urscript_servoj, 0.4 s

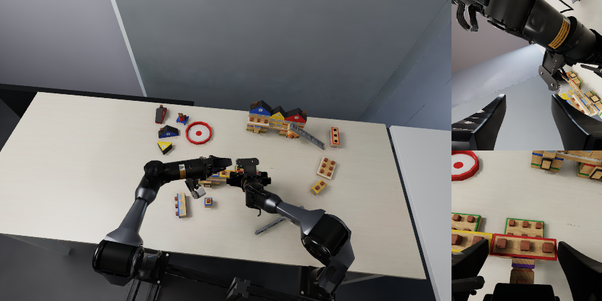R joints 59 106 -64 -57 35 90, 345 -18 116, 70 4 -71, 8 -100 3, 91. L joints -9 73 -50 88 -64 36, 278 70 302, 36 -92 -17, 24 27 -93, 56. Camera -120 43 1056, 51 3 -86, 10 -99 3
servoj([1.0310, 1.8557, -1.1092, -0.9970, 0.6145, 1.5692]) # right
rq_move(17) # right
servoj([-0.1555, 1.2828, -0.8783, 1.5280, -1.1256, 0.6214]) # left
rq_move(109) # left

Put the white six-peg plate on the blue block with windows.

servoj([0.8287, 1.6895, -1.0499, -0.5630, 0.5467, 1.1026]) # right
rq_move(108) # left
